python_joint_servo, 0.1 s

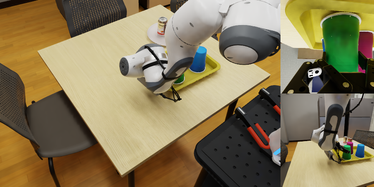R joints 47 50 -26 -103 -37 114 137, 555 32 80, 0 -86 -51, 100 1 -3, 67. Camera 2 669 836, 53 -40 -75, -61 -79 -1
arm.servo_j([0.816, 0.878, -0.453, -1.802, -0.647, 1.992, 2.388])
arm.gripper.move(0.067)

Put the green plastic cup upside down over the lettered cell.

arm.servo_j([0.812, 0.915, -0.455, -1.760, -0.636, 1.983, 2.409])
arm.gripper.move(0.066)
